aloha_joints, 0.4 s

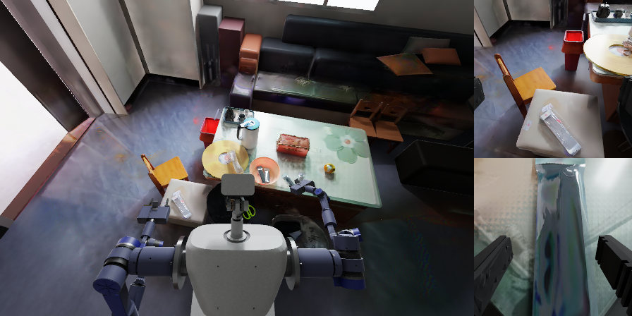R joints -27 62 77 -50 75 40 -66, 643 -454 33, 57 34 -75, 50 -86 0, 52. L joints 74 92 -79 -125 24 30 -16, 371 439 328, 93 2 -37, 0 -100 -4, 82. Camera -116 18 1504, 56 -2 -83, 0 -100 3
[1.283, 1.600, -1.382, -2.182, 0.416, 0.515, -0.278, 1.00, -0.471, 1.078, 1.339, -0.875, 1.315, 0.699, -1.153, 0.63]

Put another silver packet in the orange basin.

[1.283, 1.600, -1.382, -2.182, 0.416, 0.515, -0.278, 1.00, -0.466, 1.094, 1.350, -0.839, 1.337, 0.691, -1.200, 0.63]
